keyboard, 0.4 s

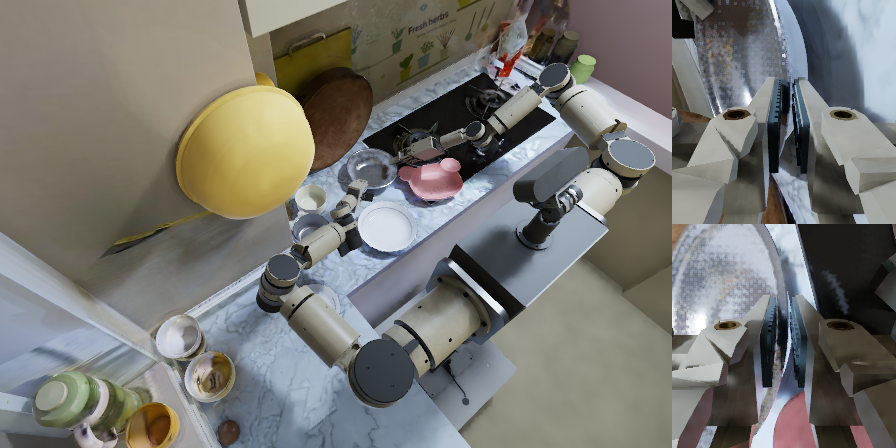R 213 1023 932, -70 69 21, 72 64 28, 8. L 97 1017 810, 28 60 75, -21 80 -56, 6. Camera 1070, 0 84 54, 100 0 0

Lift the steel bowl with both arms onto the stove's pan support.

R> r12 x8 L> r12 x6
